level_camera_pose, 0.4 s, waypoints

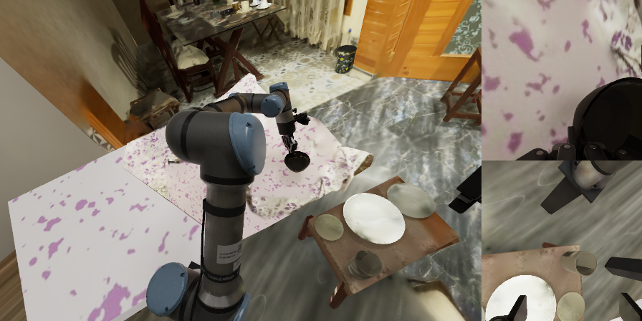R 372 433 173, -31 91 -27, -89 -37 -26, 87. L 102 710 598, 11 91 -40, 26 -41 -87, 6. Camera 785, -15 75 64, 98 20 0
R593608293469591473411463474087 L526678400511591460526459413006

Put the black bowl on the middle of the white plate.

R593608293469591473411462474088 L563675366506591459514459410000
